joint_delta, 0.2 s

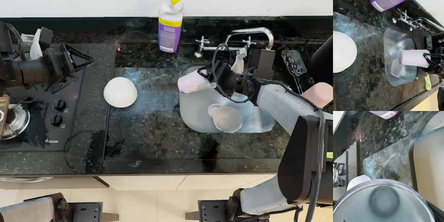R joints -6 94 55 -8 -41 31, 414 -184 301, 58 60 -55, -6 -65 -76, 74. L joints 11 79 69 -44 49 -19, 347 188 415, 52 -66 -54, -3 -65 76, 98. Camera -5 -8 870, 45 -6 -89, -2 -100 5

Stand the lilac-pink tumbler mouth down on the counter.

R527493462566421617490 L481508432605579384500
